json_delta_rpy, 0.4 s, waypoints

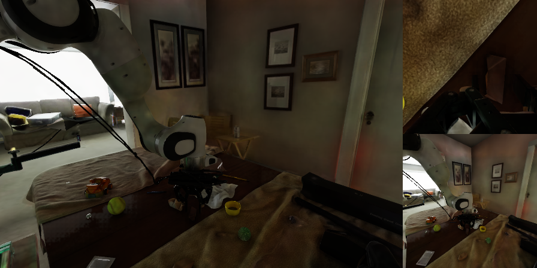R 583 30 34, -3 0 -100, -67 74 2, 47. Camera 203 -467 487, 63 73 -26, 76 -65 -2

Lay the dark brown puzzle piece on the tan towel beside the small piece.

{"arm": {"position": {"x": 0.3, "y": 0.8, "z": -13.2}, "rotation": {"roll": 0.1, "pitch": -1.4, "yaw": -1.2}, "grip": 0.54}}
